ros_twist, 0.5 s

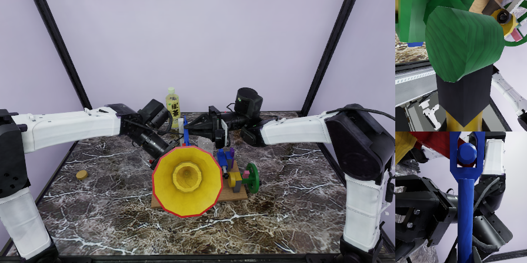R 280 24 274, -31 95 4, 22 3 97, 13. L 201 34 178, -36 -73 -58, 57 -66 49, 29. Camera -171 -6 653, 76 1 -65, 0 -100 -1

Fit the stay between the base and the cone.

right_twist: {linear: {x: -0.003, y: 0.000, z: -0.006}, angular: {x: 0.00, y: 0.00, z: 0.00}}
right_gripper: {position: 0.000}
left_twist: {linear: {x: 0.002, y: -0.003, z: 0.003}, angular: {x: -0.02, y: 0.03, z: -0.01}}
left_gripper: {position: 0.016}
